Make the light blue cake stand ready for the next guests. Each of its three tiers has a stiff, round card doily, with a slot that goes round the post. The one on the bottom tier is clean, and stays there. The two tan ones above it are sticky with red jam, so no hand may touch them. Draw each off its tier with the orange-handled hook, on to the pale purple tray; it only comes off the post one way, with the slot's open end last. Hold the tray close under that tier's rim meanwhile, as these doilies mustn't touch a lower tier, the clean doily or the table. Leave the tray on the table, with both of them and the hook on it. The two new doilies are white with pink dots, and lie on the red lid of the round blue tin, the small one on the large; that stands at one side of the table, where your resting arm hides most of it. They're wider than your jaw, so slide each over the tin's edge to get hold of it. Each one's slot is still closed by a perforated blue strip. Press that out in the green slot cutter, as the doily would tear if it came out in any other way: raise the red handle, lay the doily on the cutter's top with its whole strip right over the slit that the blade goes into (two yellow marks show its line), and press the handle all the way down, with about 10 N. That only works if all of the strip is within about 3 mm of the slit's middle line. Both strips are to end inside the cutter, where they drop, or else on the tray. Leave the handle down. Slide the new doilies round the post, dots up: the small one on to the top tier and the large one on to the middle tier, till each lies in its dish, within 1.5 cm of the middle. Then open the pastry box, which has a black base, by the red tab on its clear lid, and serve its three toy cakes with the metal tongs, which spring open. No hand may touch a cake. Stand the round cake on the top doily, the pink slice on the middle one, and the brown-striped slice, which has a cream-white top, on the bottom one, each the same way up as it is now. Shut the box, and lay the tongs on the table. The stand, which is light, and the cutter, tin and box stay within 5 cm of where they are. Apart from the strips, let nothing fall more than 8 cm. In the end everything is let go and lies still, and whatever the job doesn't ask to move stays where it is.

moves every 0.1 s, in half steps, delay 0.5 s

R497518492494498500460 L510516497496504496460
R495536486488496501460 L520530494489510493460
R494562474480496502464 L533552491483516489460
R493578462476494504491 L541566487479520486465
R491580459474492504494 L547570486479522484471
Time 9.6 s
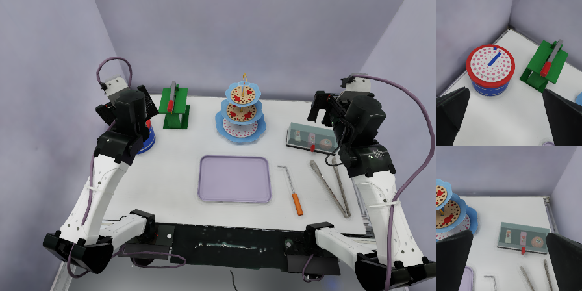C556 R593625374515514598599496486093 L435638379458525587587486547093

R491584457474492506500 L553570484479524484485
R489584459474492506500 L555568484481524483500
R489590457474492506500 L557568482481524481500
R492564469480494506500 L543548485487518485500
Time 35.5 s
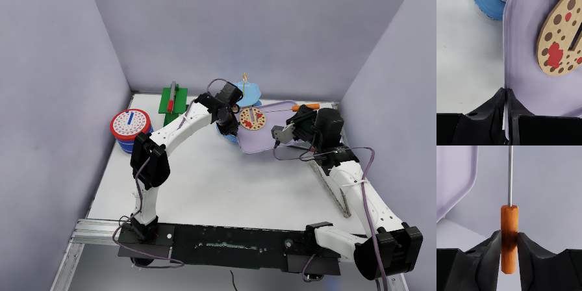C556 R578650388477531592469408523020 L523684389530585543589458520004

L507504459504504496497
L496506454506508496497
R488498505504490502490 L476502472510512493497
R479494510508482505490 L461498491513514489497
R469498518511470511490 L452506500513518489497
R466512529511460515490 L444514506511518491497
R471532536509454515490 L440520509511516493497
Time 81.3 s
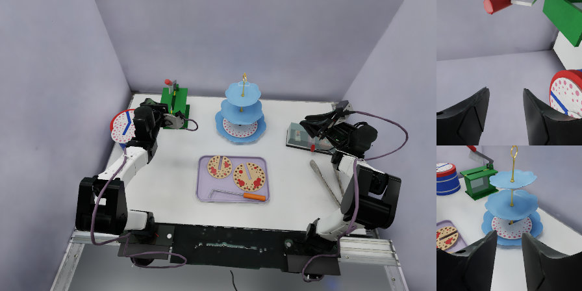C556 R588660389426488566567503575031 L438664409505516599498599484043

L472548430502524498500
L472548430500524498500
L471556434498520498500
L469558438496518496500
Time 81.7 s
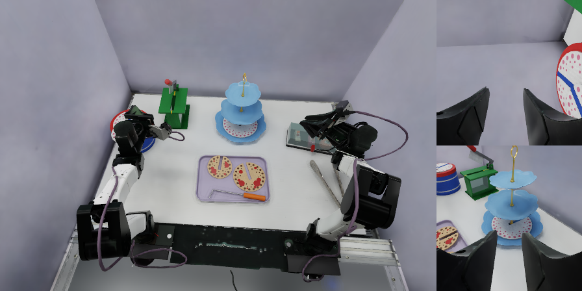C556 R588660389426488566567503575031 L427662397507507599496600493043

L465564441494514496500
L485566459491514493500
L488586469485510489500
L486606479479504488500
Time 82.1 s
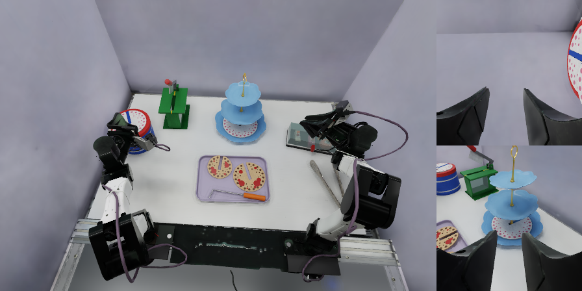C556 R588660389426488566567503575031 L417660388509499600494600502043

L481616481475500484500
L479634488469494484500
L492644495465496487500
L502634498467498489500
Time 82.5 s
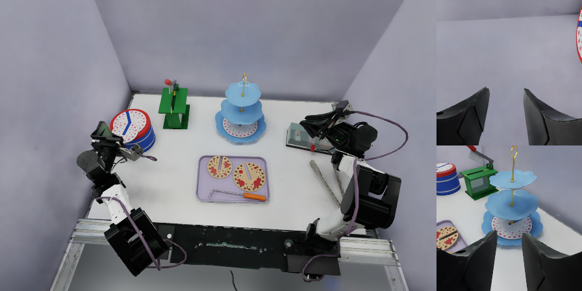C556 R588660389426488566567503575031 L407660379508494599488599507043

L504634498467498485500
L506626498471498484500
L510624497471498482500
L514614497475500482500
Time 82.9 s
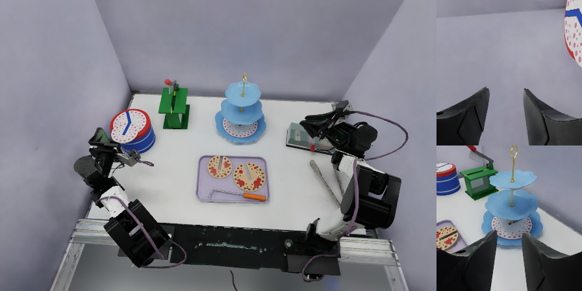C556 R588660389426488566567503575031 L403668377506498600488599503043

L518596499477500482500
L520586502481502483500
L522582502481502483500
L522582500481502481500
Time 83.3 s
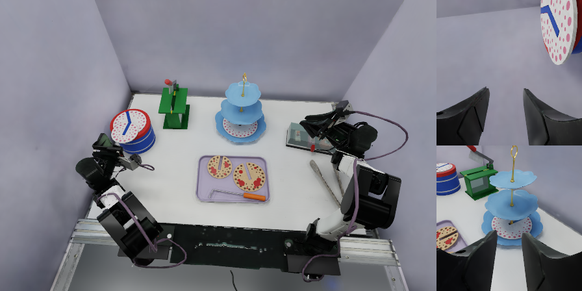C556 R588660389426488566567503575031 L402678378504506600488599494043

L522580498481502481500
L522578498481502481500
L522582498481502481500
L522576494481502481500
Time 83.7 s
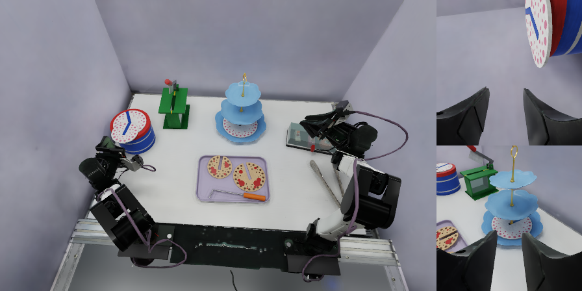C556 R588660389426488566567503575031 L402683380504510599489599491043

L519570490482502481500
L519566486482500481500
L521566486482500481500
L521568484480502479500
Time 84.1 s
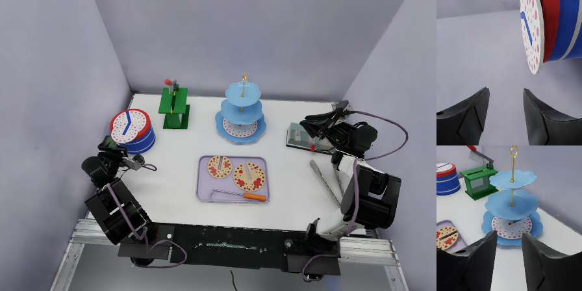C556 R588660389426488566567503575031 L402686382504511599490599490043

L521570484480502479500
L517564487481502481500
L513550491485502485500
L510532495489502489500
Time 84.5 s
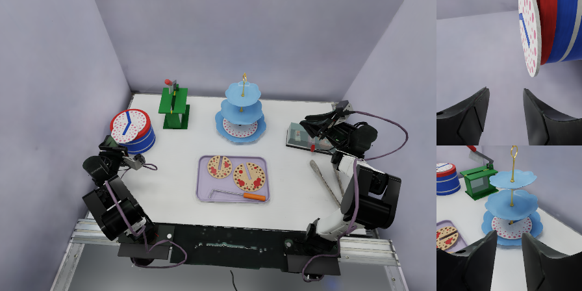C556 R588660389426488566567503575031 L402686383504510599489599490043

L506516498494502494500
L504506500
hold
L502494502
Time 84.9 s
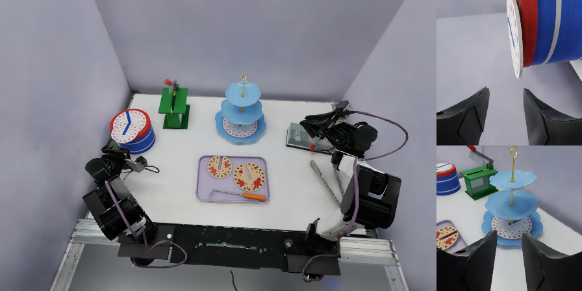C556 R588660389426488566567503575031 L404692381505515599494599485043

L500492502
L500492502
L500492502
L500492502
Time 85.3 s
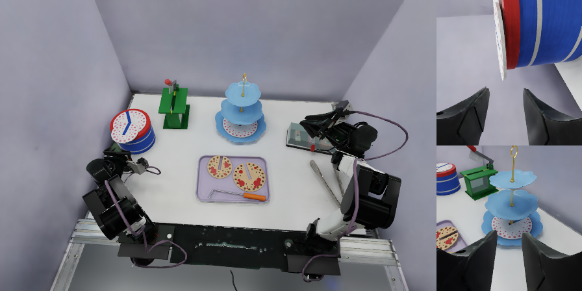C556 R588660389426488566567503575031 L405696381506520598499598480043

L500492502
L500492502
L500492502
L497474512514498505500
L494456525525496508500
L496468530525496506500
L494482527518494501500
L492488521514494499500
L489486511510492499500
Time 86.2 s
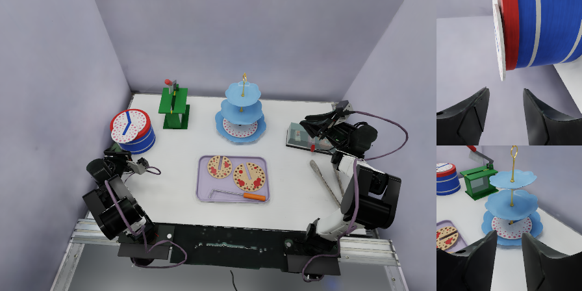C556 R588660389426488566567503575031 L405696381506519598498598481043

L489490511508492499500
L489494511506492498500
L491502515506494496500
L489506517504494496500
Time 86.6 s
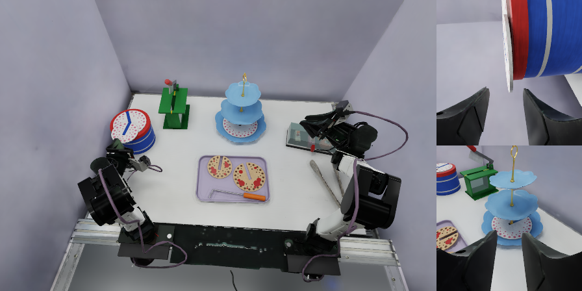C556 R588660389426488566567503575031 L406695385509513599496599488043

L489500515506494498500
L487490511506492500500
L485482509508492499500
L483482507506492500500
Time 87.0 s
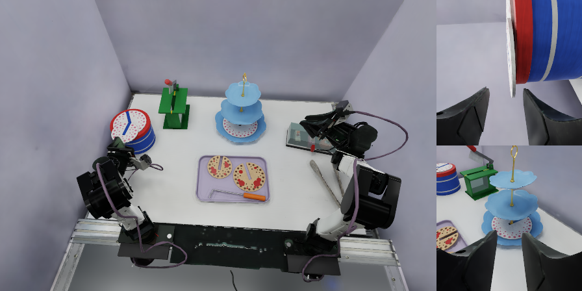C556 R588660389426488566567503575031 L407695387509510599497599490043

L482486505506492500500
L484488505504494500500
L486490505504494500500
L490492505
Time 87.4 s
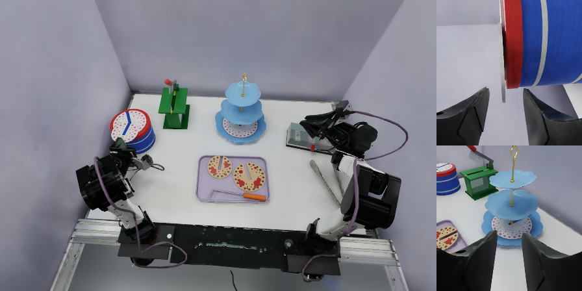C556 R588660389426488566567503575031 L408697388509510599498599490043

L492496503
hold
hold
hold
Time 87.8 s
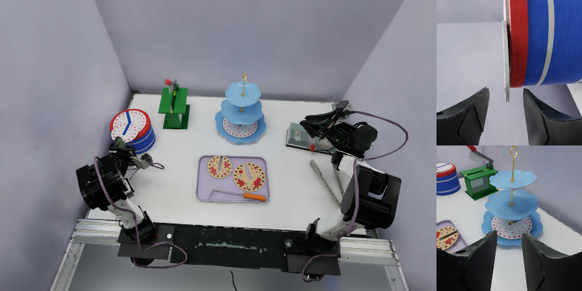C556 R588660389426488566567503575031 L407696388508509599498600491043

hold
L500502500500500500463
L502502500500500500463
L502502500500500500476
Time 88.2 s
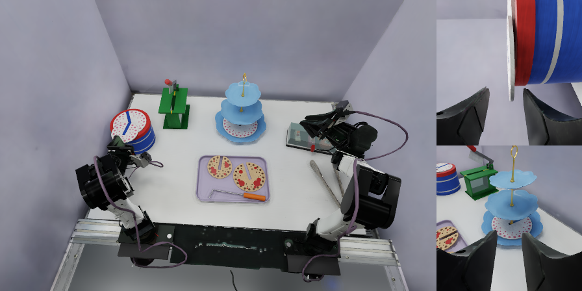C556 R588660389426488566567503575031 L406695389506508600498600493043

hold
hold
hold
hold
hold
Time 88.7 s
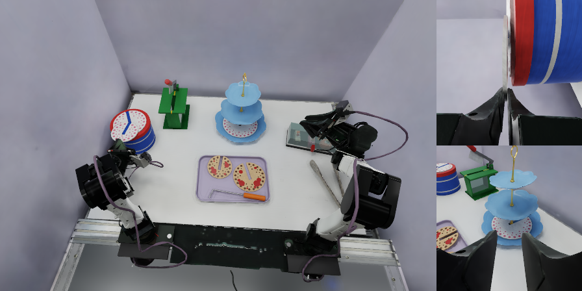C556 R588660389426488566567503575031 L406695389506508600498600492004

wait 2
L500478498
L500458498
L500450504500490498500
L501452510500478498500
L524482524498474494500
L541500531497470492500
L524502522500474494500
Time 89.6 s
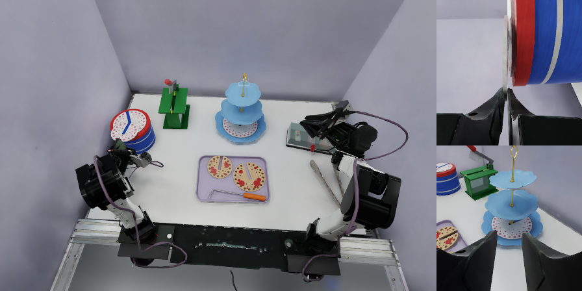C556 R588660389426488566567503575031 L406694389506507600498600493004

L522500520502474496500
L522498522504474498500
L524490522506478500500
L545482531508484499500
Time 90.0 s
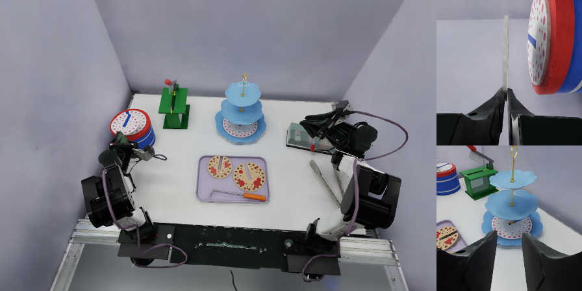C556 R588660389426488566567503575031 L411685392502504600497600497004

L541476531510480499500
L534478527510482499500
L545484531510484499500
L542488529510482499500
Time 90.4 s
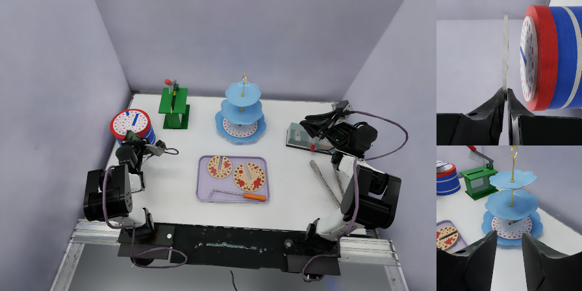C556 R588660389426488566567503575031 L420689396496507600499600493004

L536486527510482499500
L548484530510486499500
L547482530510486497500
L543484531510486497500
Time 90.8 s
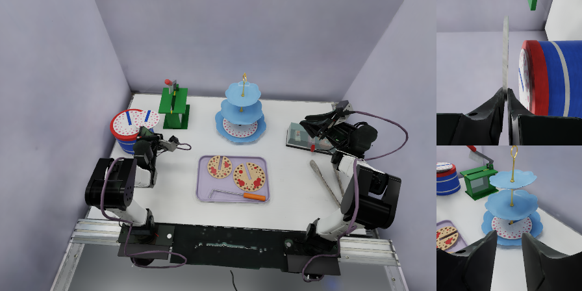C556 R588660389426488566567503575031 L431689401494506600498600494004

L551490536508490497500
L549494538508492497500
L539492533506494498500
L529496540506498498500
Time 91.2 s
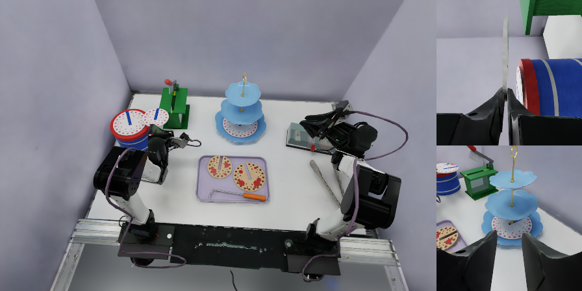C556 R588660389426488566567503575031 L440690406490505599498600494004

L520498547506500500500
L511504559
L507506560
L499498542
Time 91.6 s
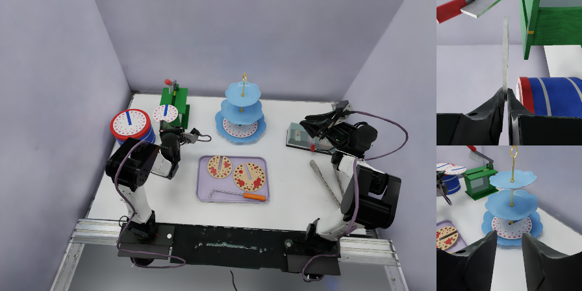C556 R588660389426488566567503575031 L450691412488504599498600496004

L497494536
L493496533
L492498529506500500500
L492502525
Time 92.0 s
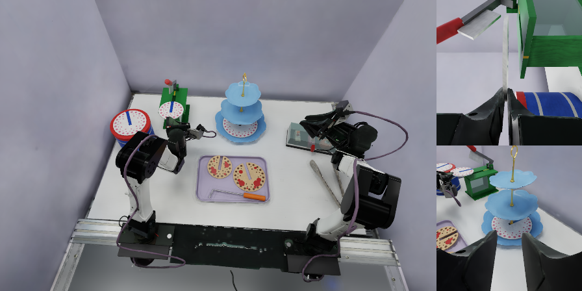C556 R588660389426488566567503575031 L455693419488503599498600497004

L493502519
L493498519
L494494521
L494494521
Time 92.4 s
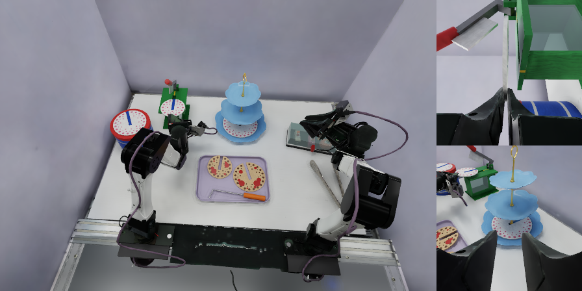C556 R588660389426488566567503575031 L456695424488502599498600497004

L494498521504502500500
L493496517
L493494513
L495494510
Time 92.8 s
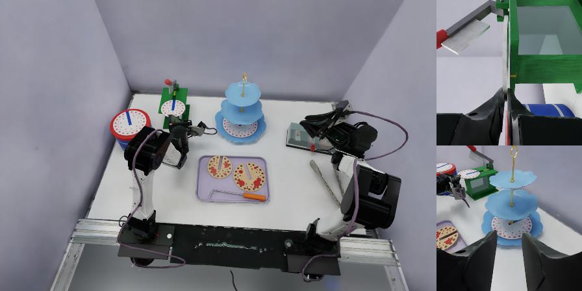C556 R588660389426488566567503575031 L455698426488503599498600497004

L495494508
L495494508
L495494508
L495494508
